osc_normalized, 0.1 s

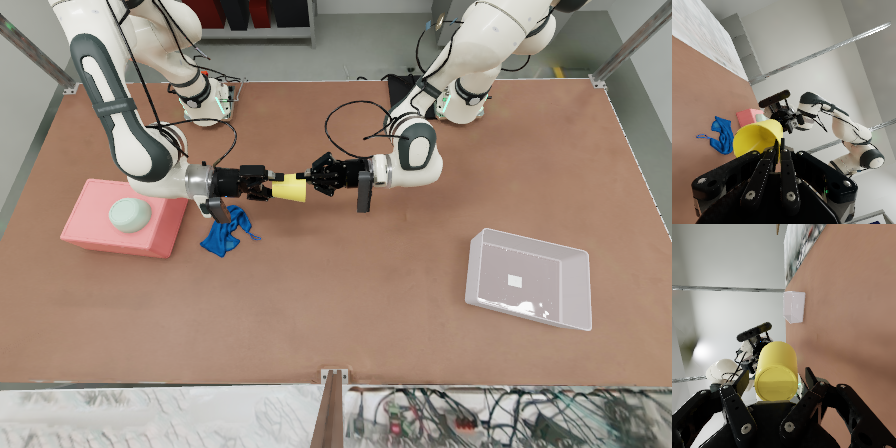R 483 -118 293, -2 98 -18, 0 -18 -98, 89. L 471 -73 318, 8 -100 3, -38 -1 93, 6. Camera 823 27 941, -34 -1 -94, 0 100 -2

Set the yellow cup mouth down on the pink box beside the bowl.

[0.000, 0.001, -0.002, 0.000, 0.000, 0.000, -0.99, 0.000, 0.000, 0.000, 0.000, 0.000, 0.000, 1.00]
